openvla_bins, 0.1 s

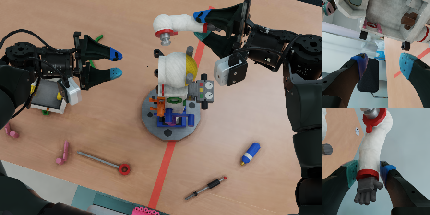R 69 -150 631, -87 -37 32, -6 -56 -82, 26. L -95 -91 753, 99 3 10, -10 60 80, 40. Camera 912, 0 -31 -95

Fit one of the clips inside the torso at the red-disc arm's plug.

135 127 149 118 137 135 0 128 129 128 128 127 129 110
